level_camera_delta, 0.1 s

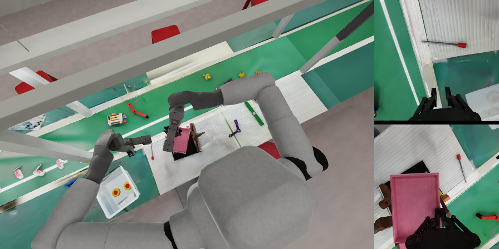R -78 831 191, -18 96 -22, -98 -14 17, 3. L -294 915 132, 5 100 2, 32 1 -95, 18. Camera 1014, 0 96 29, 100 0 0

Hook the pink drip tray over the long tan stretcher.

R509532480506470493497 L500500500500500500499
